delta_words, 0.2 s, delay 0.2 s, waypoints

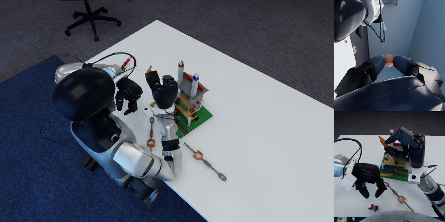R -62 509 519, -53 -8 85, -2 -99 -10, 12, tips -12 75 127, -12 95 124, -49 43 59. L -173 663 479, -32 85 -41, 76 -3 -64, 22, tips 7 66 126, 8 96 132, 46 40 57. Camera 794, 0 81 58, 100 0 0

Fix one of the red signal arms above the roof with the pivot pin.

R down 1 tipaway 0 close 12i500500500 L left 2 down 5 tipleft 2 open 6i500499500
